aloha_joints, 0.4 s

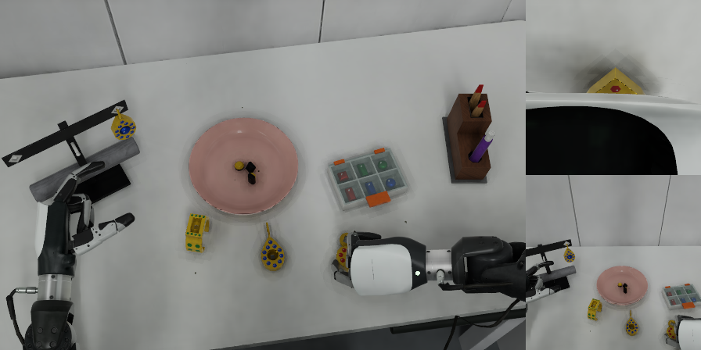R joints -34 -61 73 -12 -91 -7 -23, 359 -154 18, 39 7 -92, -20 98 -1, 61, tips -63 111 176, -56 195 166, -41 122 106, -58 127 97, -85 124 93. L joints -2 21 4 -5 -15 2 -9, 463 231 177, 35 -93 11, 90 37 21, 83, tips -4 100 189, -5 205 180, 5 124 115, 23 129 113, 45 130 116. Camera -3 63 1093, 45 -7 -89, -14 -99 0
[-0.037, 0.372, 0.065, -0.096, -0.264, 0.033, -0.152, 0.88, -0.004, 0.100, 0.189, -0.005, 0.205, 0.180, 0.005, 0.124, 0.115, 0.023, 0.129, 0.113, 0.045, 0.130, 0.116, -0.592, -1.062, 1.277, -0.215, -1.586, -0.127, -0.410, 0.64, -0.063, 0.111, 0.176, -0.056, 0.195, 0.166, -0.041, 0.122, 0.106, -0.058, 0.127, 0.097, -0.085, 0.124, 0.093]

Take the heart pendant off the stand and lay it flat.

[-0.037, 0.372, 0.065, -0.096, -0.264, 0.033, -0.152, 0.94, -0.004, 0.100, 0.189, -0.005, 0.205, 0.180, 0.005, 0.124, 0.115, 0.023, 0.129, 0.113, 0.045, 0.130, 0.116, -0.598, -1.051, 1.313, -0.185, -1.592, -0.094, -0.440, 0.69, -0.063, 0.111, 0.176, -0.056, 0.195, 0.166, -0.041, 0.122, 0.106, -0.058, 0.127, 0.097, -0.085, 0.124, 0.093]
